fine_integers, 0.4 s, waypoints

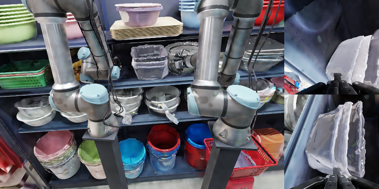R 492 -53 150, 75 55 -36, 28 22 93, 0. L 453 301 131, 66 -48 -57, 48 -31 82, 0. Camera -559 -4 559, 83 14 -53, 13 -99 -6
49176,-5329,14985,9974,20017,13639,0,45321,30130,13105,19644,10439,5072,0

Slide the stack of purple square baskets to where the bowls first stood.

52281,-8287,10186,9313,20114,14365,0,47471,28860,10426,17705,10671,6721,17
